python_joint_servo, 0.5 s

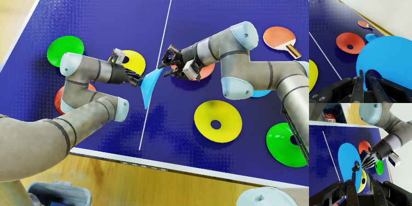R joints 90 -88 109 -125 -47 33, 518 16 283, 16 70 -70, 39 61 69, 30. L joints 72 -72 120 -173 -129 -164, 551 92 167, 23 -74 -63, -77 -54 35, 7. Camera -3 24 1023, 47 3 -88, 1 -100 -3
right.servo_j([1.573, -1.536, 1.908, -2.174, -0.815, 0.577])
right.gripper.move(0.030)
left.servo_j([1.261, -1.261, 2.097, -3.022, -2.255, -2.864])
left.gripper.move(0.007)

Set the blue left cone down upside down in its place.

right.servo_j([1.538, -1.573, 1.872, -2.060, -0.813, 0.529])
left.servo_j([1.231, -1.286, 2.139, -3.044, -2.188, -2.480])
left.gripper.move(0.000)
